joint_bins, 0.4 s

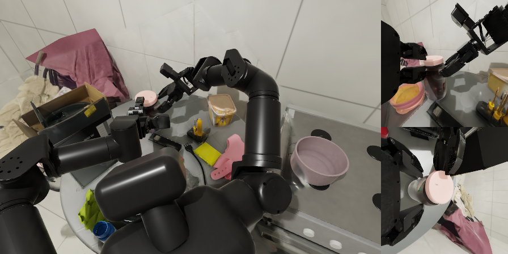R joints 51 -147 -18 -75 -109 -5 41, 638 -202 144, 39 66 -64, 86 -51 0, 82. L joints 83 168 82 -108 19 68 0, 604 -134 204, 85 -40 -35, -31 15 -94, 20. Camera -111 20 808, 60 -33 -73, -50 -87 -1

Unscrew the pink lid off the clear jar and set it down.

128 128 128 128 128 128 128 255 128 128 128 128 127 128 127 0
